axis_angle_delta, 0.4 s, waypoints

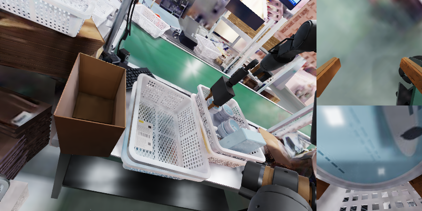R 455 -819 149, 4 -5 -100, -67 74 -6, 70. L 270 411 -401, 21 -1 -98, 0 -100 1, 72. Base. Head -49 54. Camera 330 -29 509, 33 -73 -60, -58 -66 48

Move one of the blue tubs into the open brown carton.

right position: -0.3 1.8 9.5; rotation: -0.20 0.46 -0.87 0.5; gripper: 5.9
left position: 0.0 0.0 0.0
base: 0.0 0.0 0.0
head: 0.1 0.0
